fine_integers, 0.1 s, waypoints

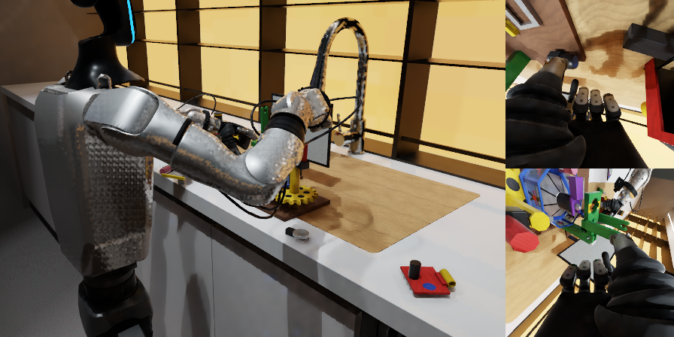R 388 -54 195, -2 94 -35, -100 -2 1, 26, tips -6 -75 142, -5 -116 143, 3 -82 91, 19 -84 92, 32 -91 85. L 433 144 47, 9 -54 -84, 99 -7 15, 32, tips -4 80 139, -3 126 140, 6 89 85, 19 95 84, 32 100 78. Camera -221 -670 378, 60 73 -33, 77 -64 0
38756,-5408,19488,-14813,14635,10331,2555,-609,-7536,14179,-461,-11619,14287,336,-8221,9104,1871,-8408,9190,3195,-9104,8452,43301,14380,4658,19623,17448,-4138,3161,-390,7977,13861,-265,12562,14043,583,8874,8515,1892,9521,8449,3227,9998,7834

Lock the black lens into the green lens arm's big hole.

38742,-5350,19482,-14750,14619,10328,2981,-585,-7624,14157,-439,-11544,14263,337,-8219,9108,1871,-8408,9190,3195,-9104,8452,43204,13456,3052,19520,17521,-4354,3585,-381,8005,13853,-257,12532,14036,586,8871,8523,1889,9524,8439,3227,9998,7833
